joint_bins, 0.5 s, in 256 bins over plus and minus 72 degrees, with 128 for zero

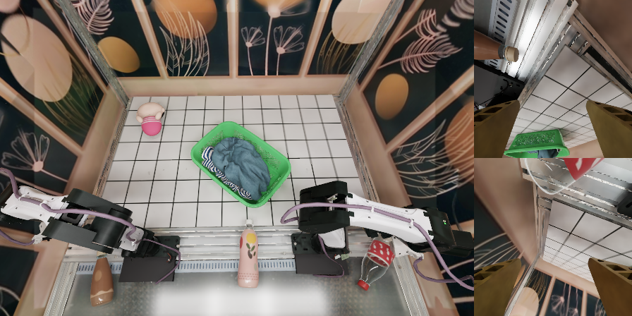R joints -99 57 48 -73 -34 64, 59 -476 160, 52 -22 -83, -18 92 -36, 92. L joints 74 78 60 -76 7 -50, 75 488 132, 10 -10 -99, 83 56 3, 92. Camera -111 -2 849, 50 -1 -87, -2 -100 0

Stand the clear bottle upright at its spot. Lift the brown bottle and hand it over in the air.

101 139 138 126 153 166 255 187 123 127 133 121 118 255
